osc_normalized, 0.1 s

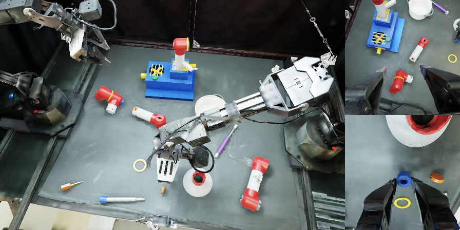R -157 9 33, 0 0 -100, -100 0 0, 25. L 84 230 265, 20 -59 -78, -95 -32 0, 59. Camera -426 -59 777, 53 9 -84, 15 -99 -2

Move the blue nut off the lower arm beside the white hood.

[0.004, 0.001, -0.014, 0.000, 0.000, 0.000, 1.00, 0.000, 0.000, 0.000, 0.000, 0.000, 0.000, -0.89]
